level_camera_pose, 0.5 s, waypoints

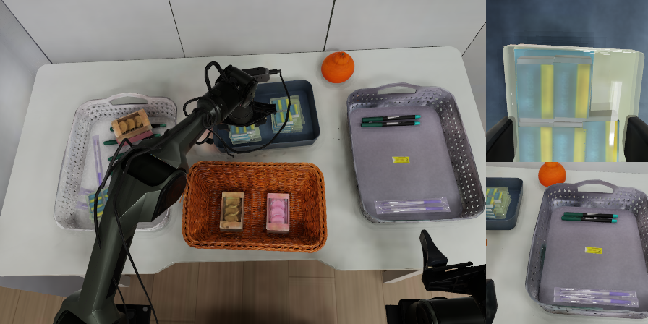R 300 583 123, -4 48 87, 100 -3 6, 100. L -48 821 461, -1 99 17, 99 -1 11, 64. Camera 864, -5 92 40, 100 6 0
R575646281496548587600497506100 L488705365499599517599499511064

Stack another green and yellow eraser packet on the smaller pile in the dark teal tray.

L488706365499599517599499511078
